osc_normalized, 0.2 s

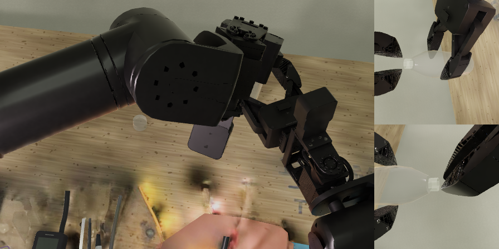R 627 -154 128, 92 34 -18, 34 -94 0, 66. L 610 -154 230, 67 -30 -68, 41 91 0, 19. Camera 157 1 866, 43 -6 -90, -2 -100 6

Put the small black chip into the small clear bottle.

[0.000, 0.000, 0.000, 0.000, 0.000, 0.000, -0.13, -0.049, 0.050, 0.011, 0.046, 0.032, -0.013, 0.46]
